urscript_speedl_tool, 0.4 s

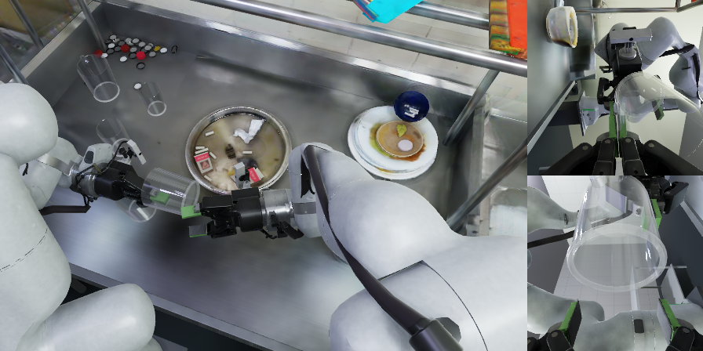R -166 728 354, -99 0 -15, 0 100 1, 88. L -234 770 436, 94 -6 -33, -6 -100 2, 4. Camera 974, 0 84 54, 100 0 0

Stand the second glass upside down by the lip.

speedl(in_tool([0.057, -0.002, 0.001, 0.00, 0.00, 0.00]), a=5) # right
rq_move(0) # right
speedl(in_tool([0.000, -0.002, -0.001, 0.02, 0.00, -0.01]), a=5) # left
rq_move(255) # left
